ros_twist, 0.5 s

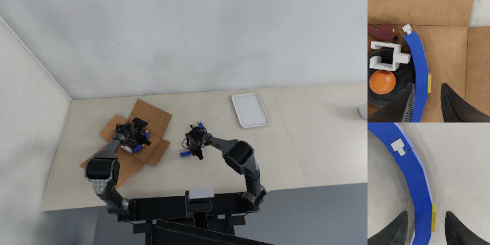R 281 -55 44, 0 0 -100, -91 -41 -1, 39. L 352 235 91, 21 -15 -97, -55 -84 0, 28. Camera -99 27 1070, 49 -3 -87, -7 -100 0

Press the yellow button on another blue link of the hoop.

right_twist: {linear: {x: 0.079, y: -0.036, z: 0.037}, angular: {x: -0.01, y: 0.00, z: 0.65}}
right_gripper: {position: 0.040}
left_twist: {linear: {x: 0.000, y: 0.000, z: 0.000}, angular: {x: 0.00, y: 0.00, z: 0.00}}
left_gripper: {position: 0.027}
